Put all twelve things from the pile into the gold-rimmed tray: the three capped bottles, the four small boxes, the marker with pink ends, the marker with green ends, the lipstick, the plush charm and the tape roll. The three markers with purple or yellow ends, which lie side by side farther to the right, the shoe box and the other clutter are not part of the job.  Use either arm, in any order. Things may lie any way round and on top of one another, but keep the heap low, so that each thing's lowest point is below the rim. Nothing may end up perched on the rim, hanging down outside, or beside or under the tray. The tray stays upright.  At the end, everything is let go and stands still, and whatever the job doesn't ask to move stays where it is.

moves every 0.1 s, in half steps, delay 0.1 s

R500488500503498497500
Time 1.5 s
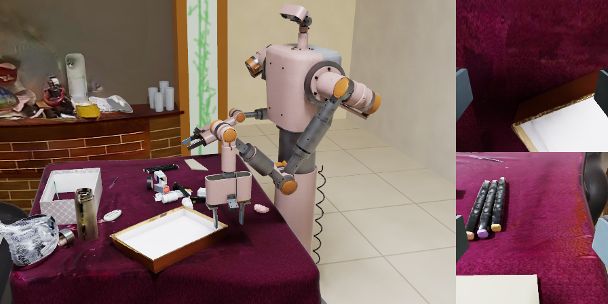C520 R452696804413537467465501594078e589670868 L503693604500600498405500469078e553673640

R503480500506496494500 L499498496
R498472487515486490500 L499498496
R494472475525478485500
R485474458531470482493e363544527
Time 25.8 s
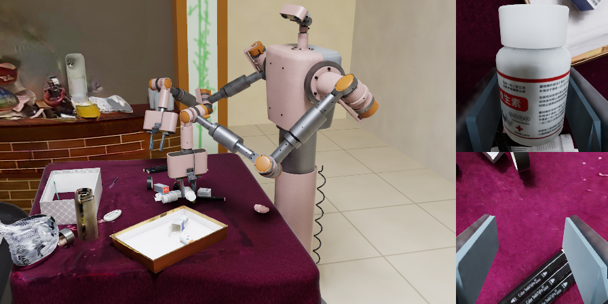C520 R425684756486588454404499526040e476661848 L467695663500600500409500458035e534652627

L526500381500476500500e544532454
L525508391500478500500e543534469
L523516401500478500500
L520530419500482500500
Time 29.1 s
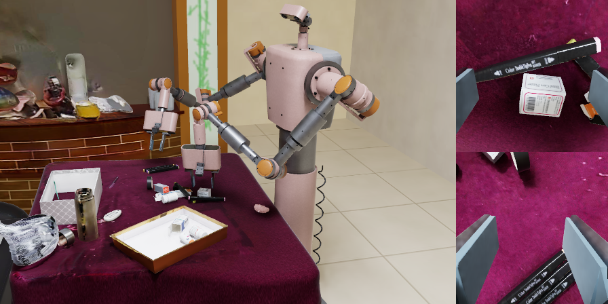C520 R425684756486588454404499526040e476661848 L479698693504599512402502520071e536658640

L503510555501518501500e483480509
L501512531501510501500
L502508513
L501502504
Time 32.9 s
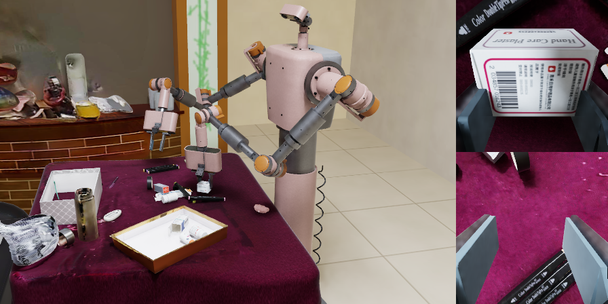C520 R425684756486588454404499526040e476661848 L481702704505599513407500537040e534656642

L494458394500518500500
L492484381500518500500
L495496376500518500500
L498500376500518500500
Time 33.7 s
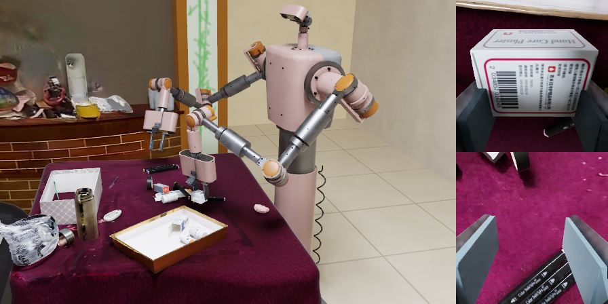C520 R425684756486588454404499526040e476661848 L479695658509599511424500565040e539650613

L497528414499512499500e523502464
L499542432500512500500e524510478
L499552460500508500500
L501556482500506500500
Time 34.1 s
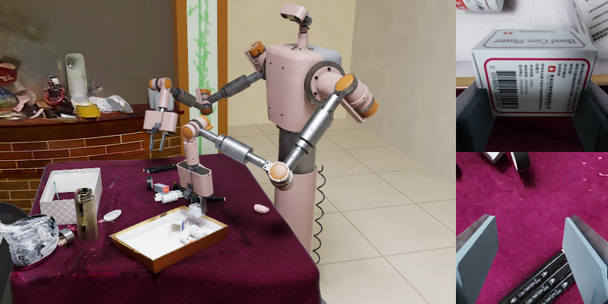C520 R425684756486588454404499526040e476661848 L478701642510599510431500572040e543649605

L501548493
L503540497
L501528499
L501520499
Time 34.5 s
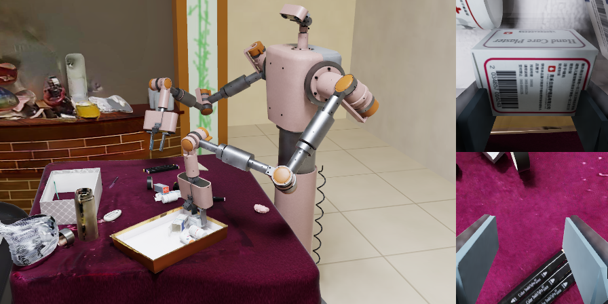C520 R425684756486588454404499526040e476661848 L478710641510599510432499573040e545652605

L500510500499500499516
L500504500499500499516
L500500500500500500505
hold
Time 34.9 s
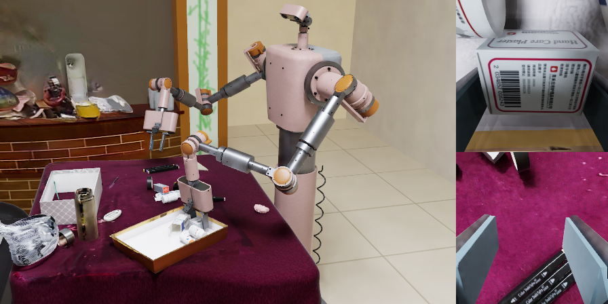C520 R425684756486588454404499526040e476661848 L478712640511599509432500573055e546653605

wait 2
L500488500
L500478500
L500456506500506500500
L499436510500510503500
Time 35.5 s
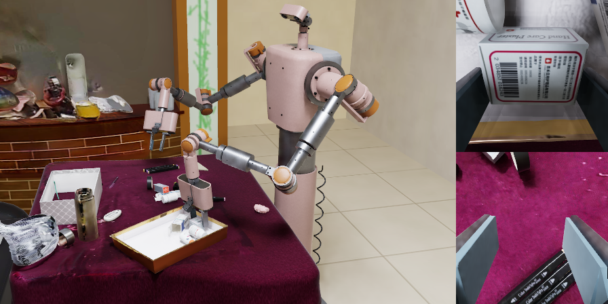C520 R425684756486588454404499526040e476661848 L478709640511599509433500574055e545652605

L501442548499520507495
L507454585497530509495
L509474609497534509492
L509490614499534507492e477522573
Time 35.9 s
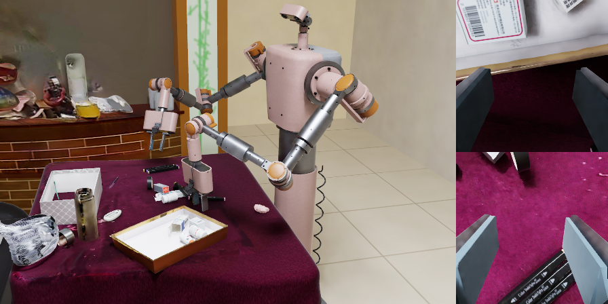C520 R425684756486588454404499526040e476661848 L479699652507599507445498584048e541650609

L509498617497536506493e478526584
L509500620496534507495
L511500613496532507500
L512502606497532506500
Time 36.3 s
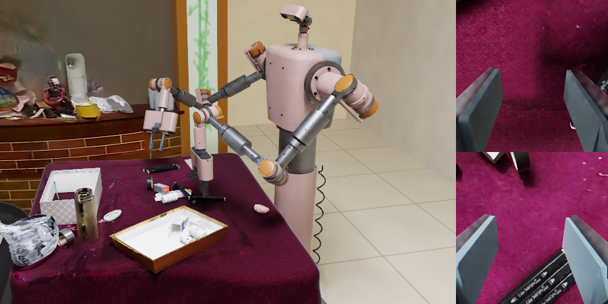C520 R425684756486588454404499526040e476661848 L480698675504600503467499595039e536653623

L507504585497524506500e491514569
L504506568497518503500e497518567
L505510547499512501500
L503512528499508501500
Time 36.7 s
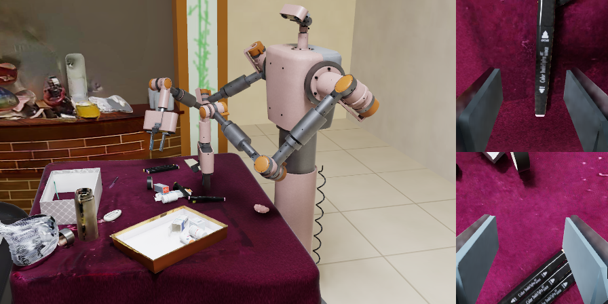C520 R425684756486588454404499526040e476661848 L482699692500600501484499599039e534654635

L503508511
L501504501
hold
hold
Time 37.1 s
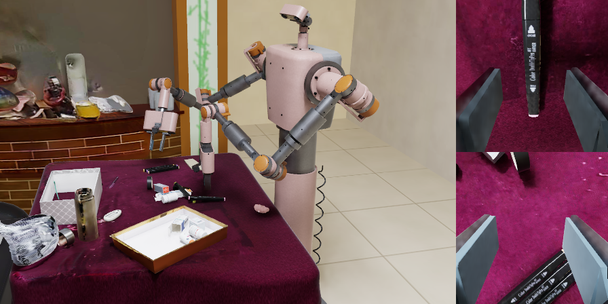C520 R425684756486588454404499526040e476661848 L482700693500600500486500599039e534655637

L500512500
L501524499
L501540499500498500500
L500550497500496500500e526532514
L503548497e526534519
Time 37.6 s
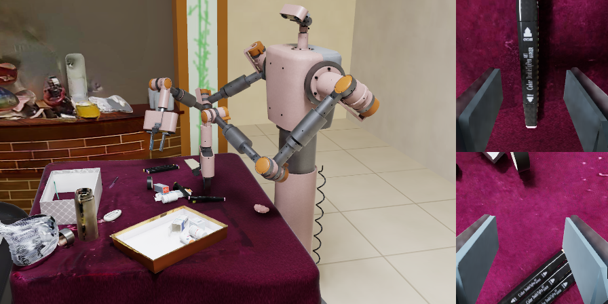C520 R425684756486588454404499526040e476661848 L482706693500600500486500599039e536657638

L503540500
L501528501
L500518500
L500510500e509510511
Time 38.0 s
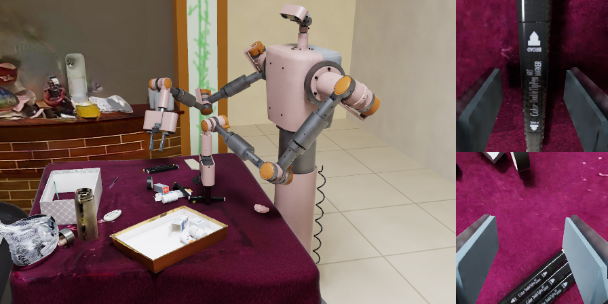C520 R425684756486588454404499526040e476661848 L482713693500600500485500599039e539662639

Le506508511
hold
hold
hold
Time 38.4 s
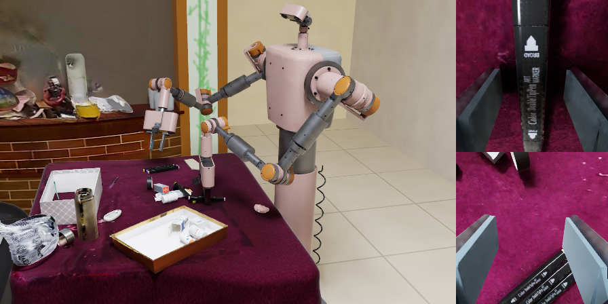C520 R425684756486588454404499526040e476661848 L482714693500600500485500599039e540663640

L500500500500500500495
L500500500500500500495
L500500500500500500492
L500500500500500500492
L500500500500500500492
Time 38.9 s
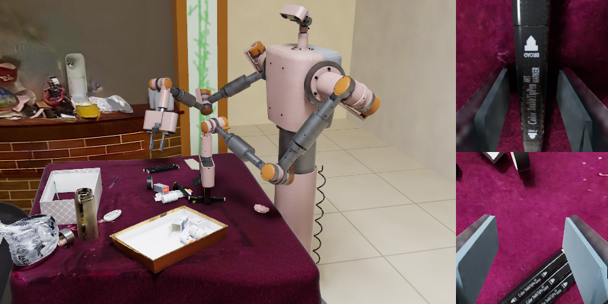C520 R425684756486588454404499526040e476661848 L482714693500600500485500599029e540663640

L500500500500500500492
L500500500500500500492
L500500500500500500492
L500500500500500500492
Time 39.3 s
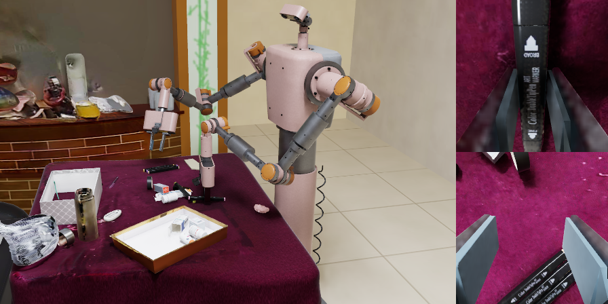C520 R425684756486588454404499526040e476661848 L482714693500600500485500599016e540663640

L500500500500500500494
L500500500500500500494
L500500500500500500495
L500486500500500500506
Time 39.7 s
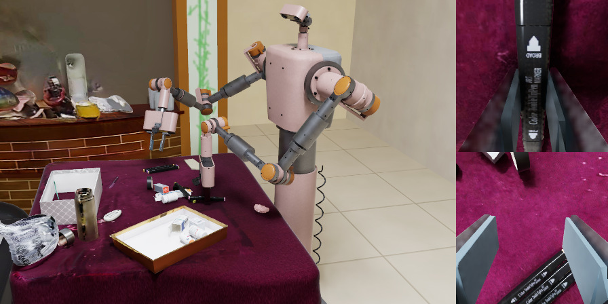C520 R425684756486588454404499526040e476661848 L482714693500600500485500599014e540663640

L500474500
L498448490499510499500
L494426480499518499500
L479428444499524499500
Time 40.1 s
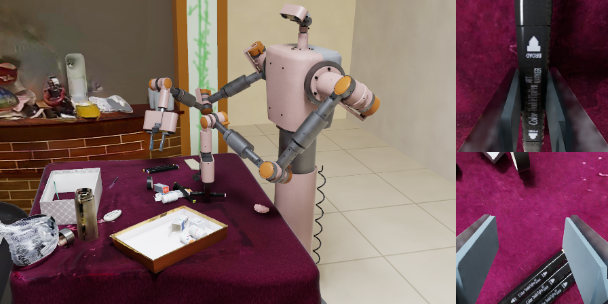C520 R425684756486588454404499526040e476661848 L482707692501600499490501599014e538660639

L467440410499530499500
L461466385497530497500
L459486381497530497500e497470431
L459496375497530497500e503472433
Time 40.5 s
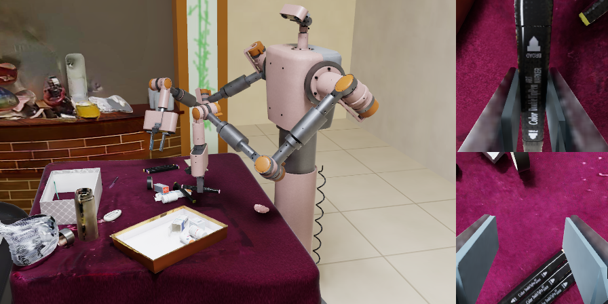C520 R425684756486588454404499526040e476661848 L476696674502600498514502599014e534651628

L461498376499528496500
L461498376499528496500
L462498378497528497500
L462498378497528497500
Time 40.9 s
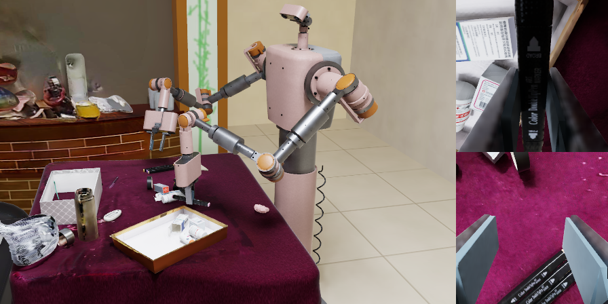C520 R425684756486588454404499526040e476661848 L468696649505600496538502592014e534645615

L462500378499530496500
L464506385499526496500e498470473
L468512395499524496500e497476483
L474526414500520497500
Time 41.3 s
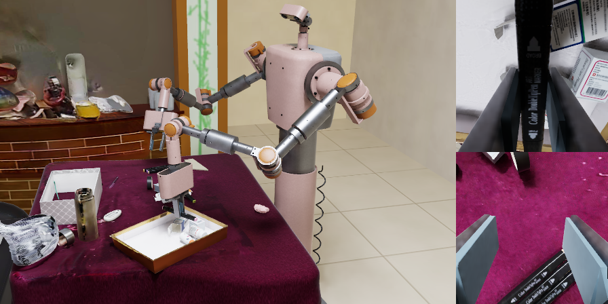C520 R425684756486588454404499526040e476661848 L461697625506600494559501581014e533637607

L479538427500518497500
L486548448500516497500
L492554468500514497500
L497548483499510499500
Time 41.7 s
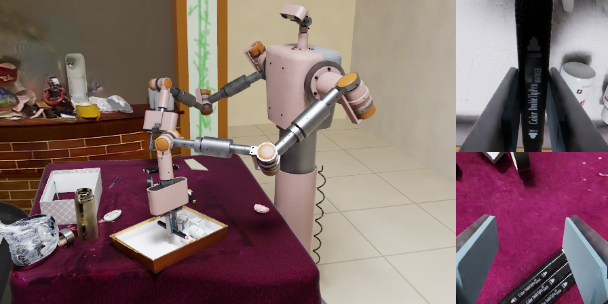C520 R425684756486588454404499526040e476661848 L456705612507600493570500571014e532634606

L500540494499506499500
L500530500
L500520500
L500510500500500500514
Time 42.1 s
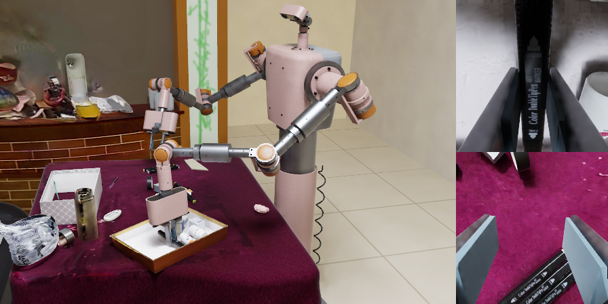C520 R425684756486588454404499526040e476661848 L456713610508599493573499568014e532635608

L500504500500500500510
hold
hold
hold
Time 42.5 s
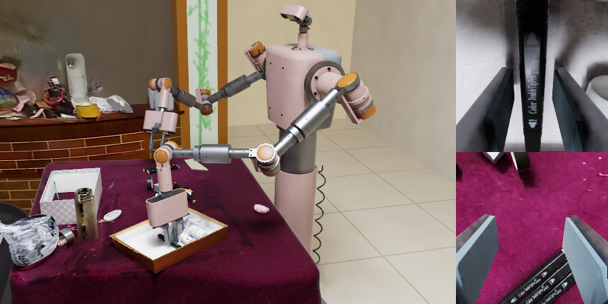C520 R425684756486588454404499526040e476661848 L456713610508599493573499568024e532635608

hold
L500486500
L500472500
L502450516503502503500
L501430528504504504500
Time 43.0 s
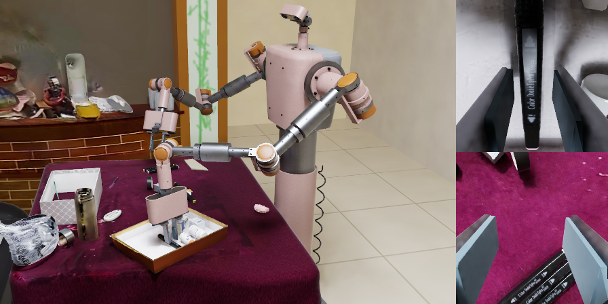C520 R425684756486588454404499526040e476661848 L456710612507600493574500568024e532635608

L504436565506504506508
L506448600506504506508
L511472619507506504509e498534537
L511490627509506505507e497542550
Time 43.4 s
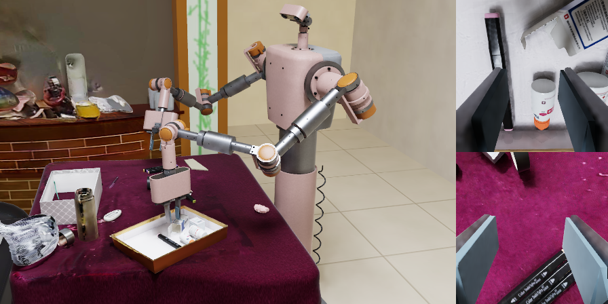C520 R425684756486588454404499526040e476661848 L457698626503600496575500566034e533636608

L511500630509506505500
L511500630509506505500
L511500630509506505500
L511500630507506507500
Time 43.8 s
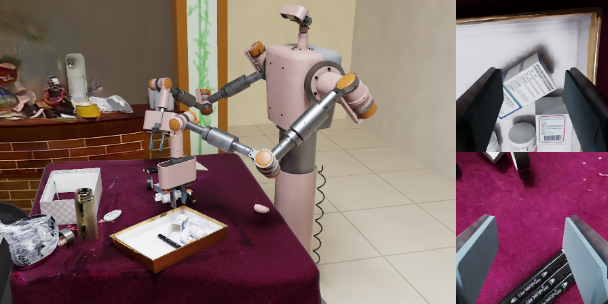C520 R425684756486588454404499526040e476661848 L459697652499600503577499564038e532643618

L512500628506506506500
L513500631506506506500
L511502624506506506500
L511502619507506504500
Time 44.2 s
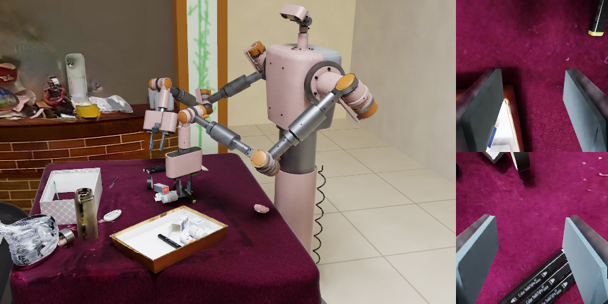C520 R425684756486588454404499526040e476661848 L462697678496600506579499562038e530647630

L511504602507504504500
L509508583504502504500
L505510552
L504512534501502501500
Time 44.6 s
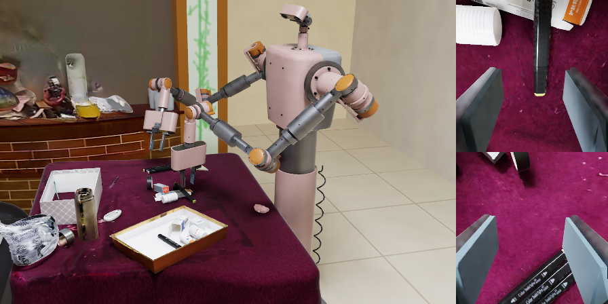C520 R425684756486588454404499526040e476661848 L463698697493599510580500560038e529649640

L502508516
L501504504
hold
hold
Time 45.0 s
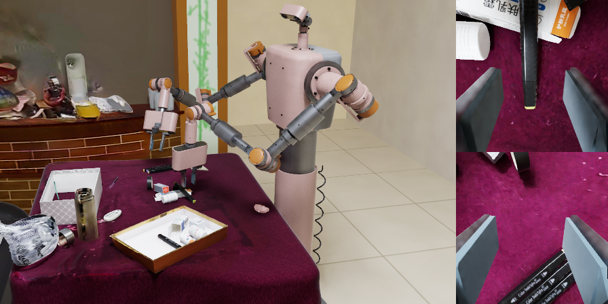C520 R425684756486588454404499526040e476661848 L464700700492599511581500559038e530650642

L497510500
L494522500
L497540500
L499552499
L500548500
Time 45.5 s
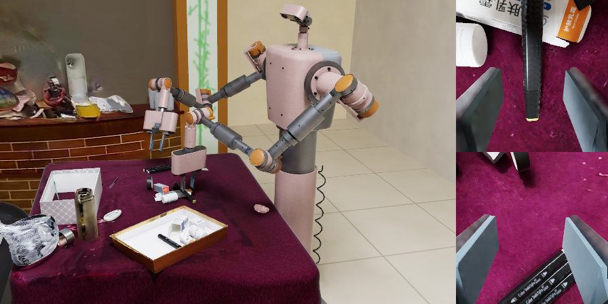C520 R425684756486588454404499526040e476661848 L463705700492599511581500559038e531651642

L500538500
L500526500
L501518499
L500510500
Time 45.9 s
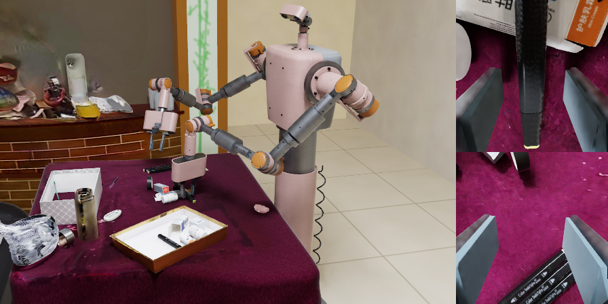C520 R425684756486588454404499526040e476661848 L463712701492599511581499559038e532653643

Le504508507
Le504506507
hold
hold
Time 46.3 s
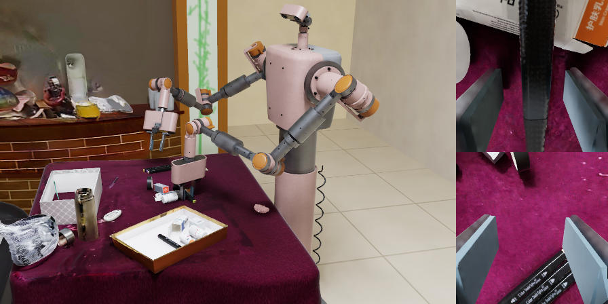C520 R425684756486588454404499526040e476661848 L462714700492599511580500559038e533654643

hold
L501500499500500500495
L501500499500500500495
L500500500500500500492
L500500500500500500492
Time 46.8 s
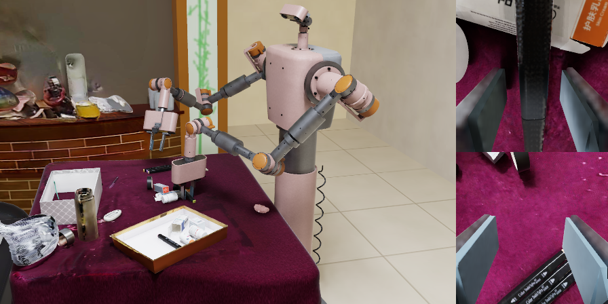C520 R425684756486588454404499526040e476661848 L462714701492599511581500559031e533655644

L500500500500500500492
L500500500500500500492
L500500500500500500492
L500500500500500500492
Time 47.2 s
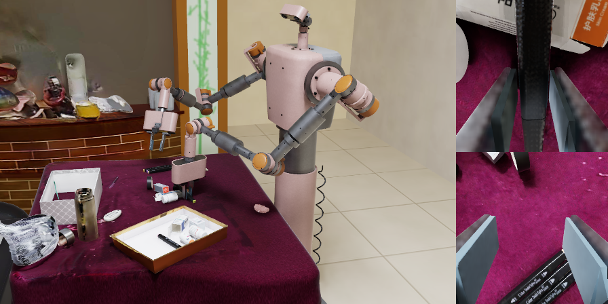C520 R425684756486588454404499526040e476661848 L462714701492599511581500559018e533655644

L500500500500500500493
L500500500500500500494
L500500500500500500495
L500486500500500500495
